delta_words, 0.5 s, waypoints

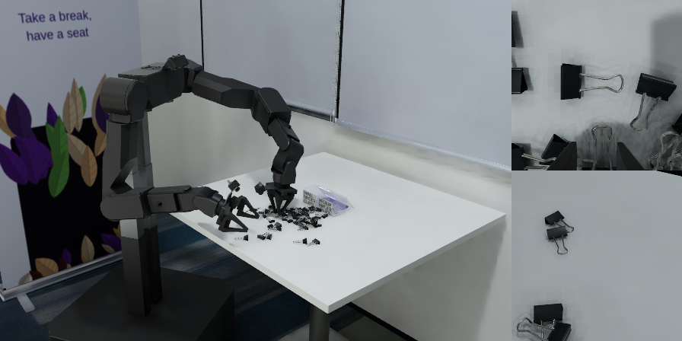R -17 733 1538, 88 34 -32, -34 0 -94, 99. L 78 775 1714, -11 99 -8, -55 1 84, 22. Camera 802, 0 34 94, 100 0 0

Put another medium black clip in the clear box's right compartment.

R right 2 up 2 L left 2 down 6 away 1 tipaway 0 open 1
